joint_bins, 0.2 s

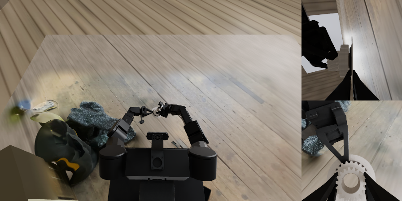R joints -34 11 30 -56 -15 55 23, 505 -16 233, 25 78 -58, 95 -31 0, 41. L joints 38 -10 -43 26 -69 34 65, 506 36 208, 9 -97 -24, 9 24 -97, 3. Camera -152 13 1442, 53 2 -85, 1 -100 -2

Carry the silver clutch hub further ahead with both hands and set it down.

128 128 128 128 130 127 126 0 131 131 128 120 128 132 132 0
